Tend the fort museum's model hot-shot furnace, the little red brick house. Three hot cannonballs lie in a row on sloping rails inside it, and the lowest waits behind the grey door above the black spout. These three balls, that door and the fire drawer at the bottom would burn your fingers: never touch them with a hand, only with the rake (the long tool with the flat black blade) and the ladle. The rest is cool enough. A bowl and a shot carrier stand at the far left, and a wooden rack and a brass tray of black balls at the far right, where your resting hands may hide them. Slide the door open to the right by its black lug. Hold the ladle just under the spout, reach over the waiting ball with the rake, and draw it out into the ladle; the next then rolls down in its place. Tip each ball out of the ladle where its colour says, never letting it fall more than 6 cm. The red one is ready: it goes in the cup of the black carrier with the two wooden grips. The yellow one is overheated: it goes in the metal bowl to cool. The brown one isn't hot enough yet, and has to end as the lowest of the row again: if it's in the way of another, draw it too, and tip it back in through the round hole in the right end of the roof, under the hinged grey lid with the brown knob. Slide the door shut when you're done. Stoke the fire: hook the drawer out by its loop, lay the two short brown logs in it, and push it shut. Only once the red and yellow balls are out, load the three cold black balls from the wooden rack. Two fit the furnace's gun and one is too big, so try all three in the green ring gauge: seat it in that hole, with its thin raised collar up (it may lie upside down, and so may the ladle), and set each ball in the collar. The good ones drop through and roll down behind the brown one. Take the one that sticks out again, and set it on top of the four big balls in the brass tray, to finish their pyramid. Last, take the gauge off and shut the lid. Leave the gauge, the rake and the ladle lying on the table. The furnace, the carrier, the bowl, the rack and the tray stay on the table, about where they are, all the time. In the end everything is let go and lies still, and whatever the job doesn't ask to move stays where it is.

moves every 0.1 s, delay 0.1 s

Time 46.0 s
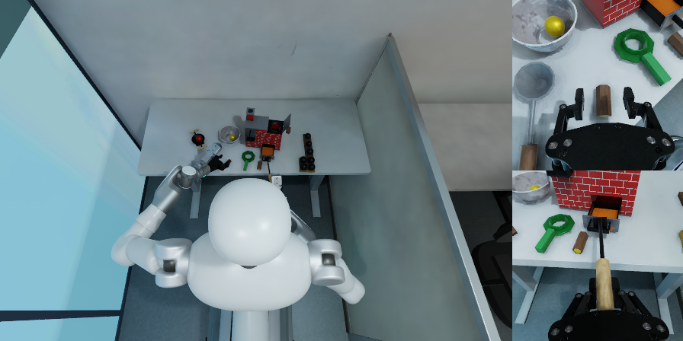C563 R520791386490543590599499511018e585777276 L464793418552555565578500438045e387757307

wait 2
R500491504501499500490 L503514503
R500482508502499500490 L506528506
R522483506503500501490 L507531506
R543490500503501501490 L505526505
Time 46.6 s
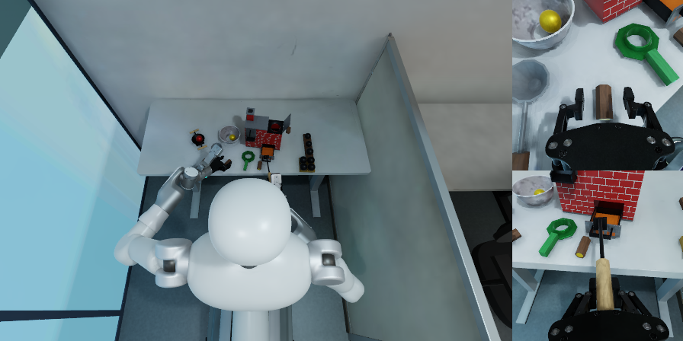C563 R520787387488542590599500513018e587776276 L465800419552555565578500437045e389759308

R560497502 L502514503500501500463
R562498508502500499490 L501505501500501500463
R553498511503501499490 L499500502500500500474
R540500510 L499501501500500500489
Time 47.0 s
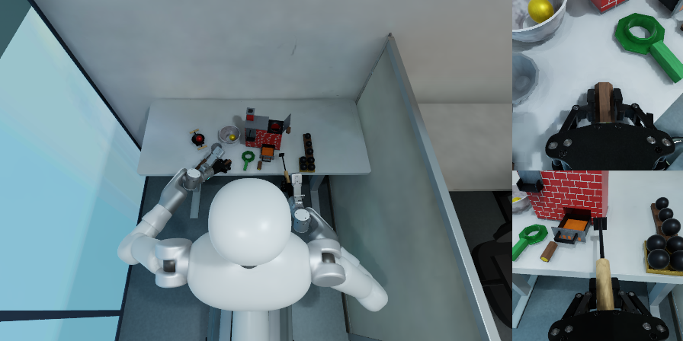C563 R541786389488539591599500513018e602765270 L466804420553555565577500437021e391761309

R520501506 L499501500500500500489
R509499504 L499500500500500500489
R502499501
R502499501
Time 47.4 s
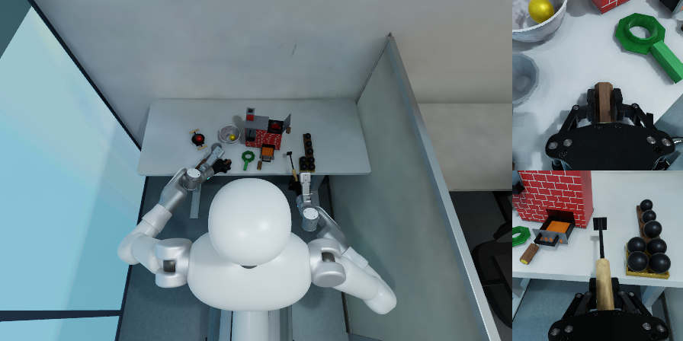C563 R548786390489538592599500512018e606760269 L466805420553555565577500437021e391760309

R502499501
R502498502
R502499501
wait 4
L503482501
L506464501
L529464508502498499490
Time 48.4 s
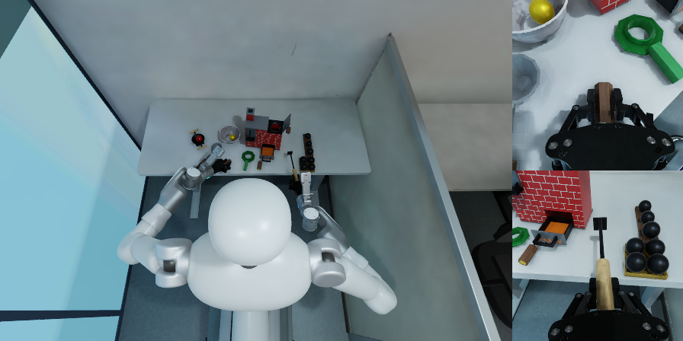C563 R548786391489538592599500512018e606760269 L467801420553556564577499437021e392761310

L550478512502497500490
L567487510500498499490
L567489512500498499490
L562493512500497499490
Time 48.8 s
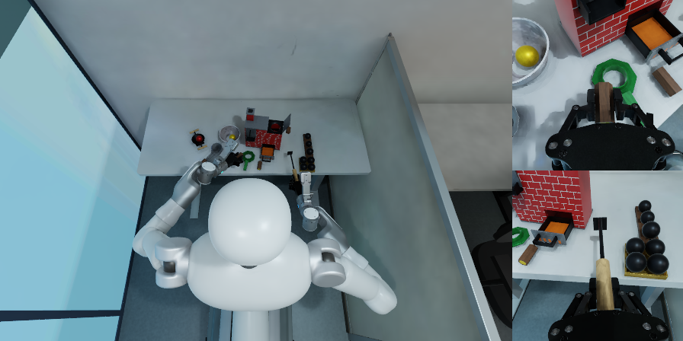C563 R548786391489538592599500512018e606760269 L484793424549555567581501441021e403765317

L558494512500496499490
L549496512500493499490
L543497512500490499490
L539499511500488499490
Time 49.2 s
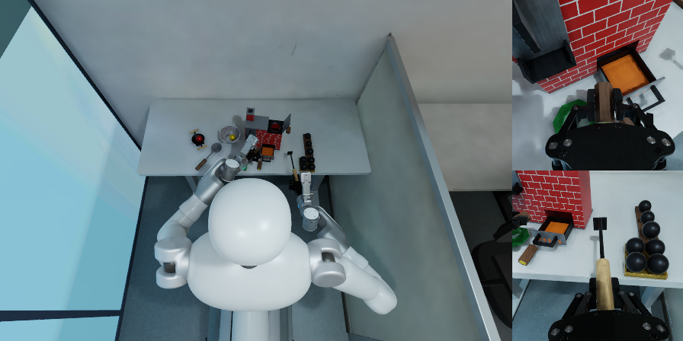C563 R548786391489538592599500512018e606760269 L504792430542555572586501449021e423770325

Re500500500 L526498506500494499490e528500507
Re500500500 L513498500e503495507
Re500500500 L499499502e492493507
Re500500500 Le492494507
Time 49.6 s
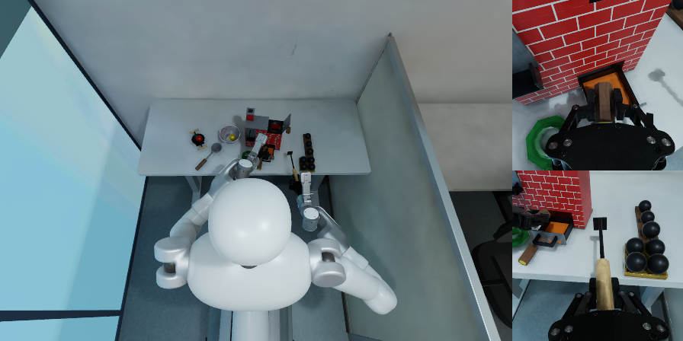C563 R548786391489538592599500512018e606760269 L513791432537555575590499456021e433770327

Re500500500 Le493494506
L513499507500494501490
Re500500500 L513500506500494500490e516495509
Re500500500 L515497499e503493509
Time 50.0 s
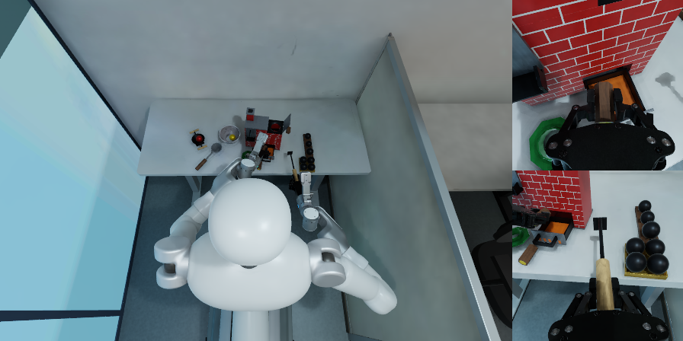C563 R548786391489538592599500512018e606760269 L514792433533555577592500460021e434769329

Re500500500 Le491492508
Re500500500 Le491492508
L508501505500495501490
Re500500500 L508501505500495501490e510493509
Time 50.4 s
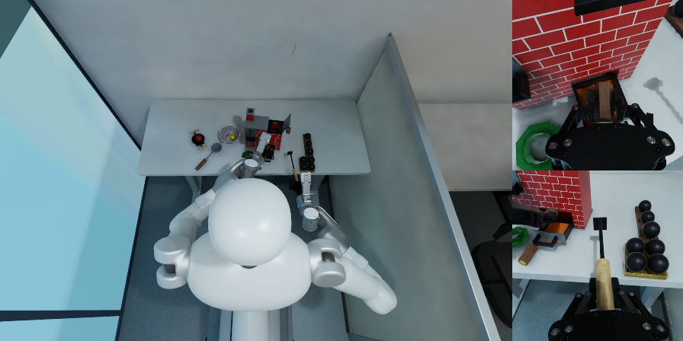C563 R548786391489538592599500512018e606760269 L516792434532554578593500462021e434766332

Re500500500 L511499499e500491509
hold
L497501501
hold
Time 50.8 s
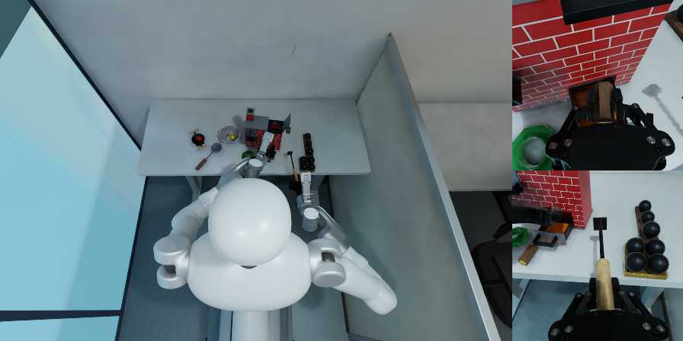C563 R548786391489538592599500512018e606760269 L519791434530554578593500464021e436765334

hold
hold
hold
hold
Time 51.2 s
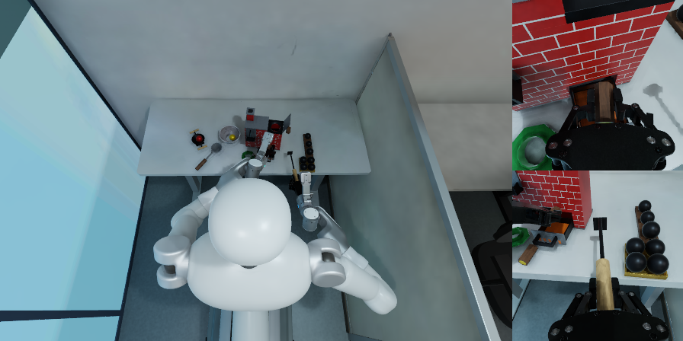C563 R548786391489538592599500512018e606760269 L518792434530555578593500464021e436764335

hold
L504503503500502500490
L508506506500505500490
L506509504500504500490
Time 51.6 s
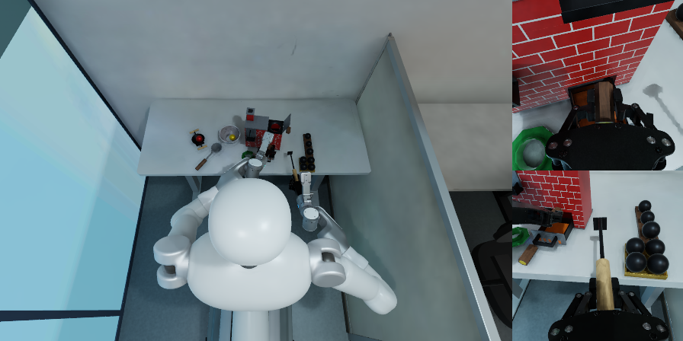C563 R548786391489538592599500512018e606760269 L520793435533555577592500461021e436764335

L502511502
L501509500500500500514
L501505499500500500511
L502501499500500500508
